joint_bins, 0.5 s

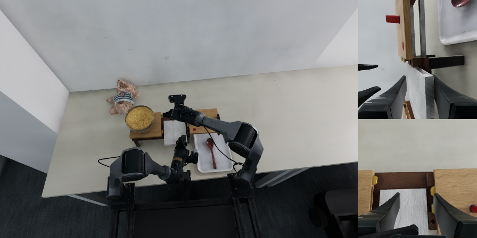R joints 54 101 -84 -30 62 68, 321 -25 206, 51 -4 -86, -7 -100 1, 50. L joints -87 113 -42 -79 -67 111, 214 -34 124, 91 -28 -31, -31 2 -95, 37. Camera -185 5 1000, 52 -2 -86, -9 -100 -3

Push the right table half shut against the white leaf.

95 87 178 135 104 99 127 128 117 128 125 128 138 73
